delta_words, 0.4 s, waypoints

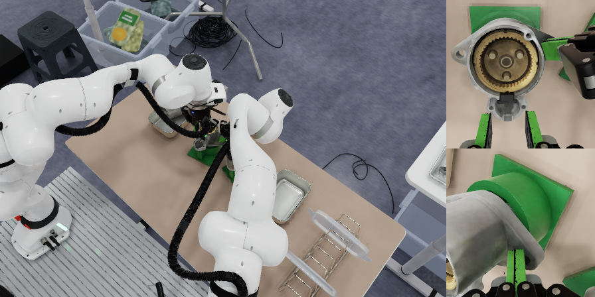R -2 1211 841, -58 81 10, 79 59 -15, 0. L -78 1134 823, 0 100 0, 86 0 -51, 34. Camera 1303, 0 83 55, 100 0 0

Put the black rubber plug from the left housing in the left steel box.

R down 7 tipaway 0 open 1 L left 1 down 17 tipaway 0
